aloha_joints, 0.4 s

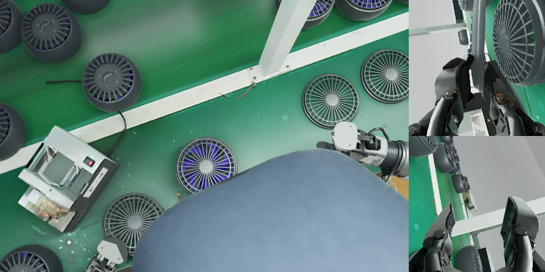R joints -125 -43 90 -87 -113 37 -72, 217 -267 142, 54 82 17, 10 -26 96, 59. L joints 71 -14 3 -104 159 50 -19, 184 207 85, 58 -78 -23, -13 19 -97, 12. Camera 182 15 1024, 15 -6 -99, -38 -93 0
[1.239, -0.248, 0.059, -1.807, 2.774, 0.881, -0.324, 0.10, -2.188, -0.743, 1.576, -1.524, -1.976, 0.644, -1.258, 0.49]

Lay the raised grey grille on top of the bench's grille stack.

[1.226, -0.242, 0.065, -1.828, 2.723, 0.781, -0.285, 0.22, -2.188, -0.743, 1.576, -1.524, -1.976, 0.644, -1.258, 0.50]
